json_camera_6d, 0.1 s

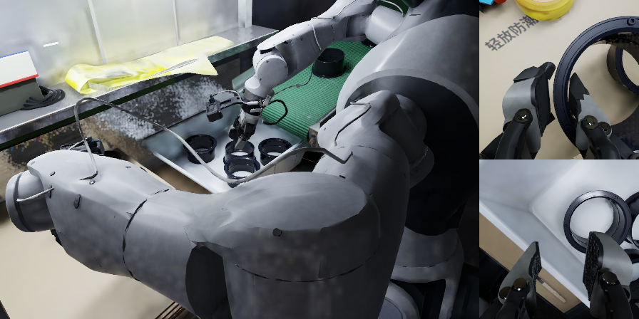R -5 -48 979, -33 77 55, -12 -61 78, 40. L -241 102 648, -12 24 96, 96 -21 17, 12. Camera 746, 0 -81 -59
{"right": {"position": [-0.005, -0.048, 0.979], "rotation": [-0.936, -0.196, -0.292, -0.116, -0.611, 0.783], "gripper": 0.040}, "left": {"position": [-0.241, 0.102, 0.648], "rotation": [-0.245, -0.948, 0.204, 0.963, -0.212, 0.169], "gripper": 0.012}}

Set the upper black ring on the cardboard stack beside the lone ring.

{"right": {"position": [-0.006, -0.037, 0.994], "rotation": [-0.943, -0.254, -0.214, -0.016, -0.610, 0.793], "gripper": 0.040}, "left": {"position": [-0.248, 0.126, 0.635], "rotation": [-0.280, -0.939, 0.199, 0.948, -0.238, 0.210], "gripper": 0.000}}
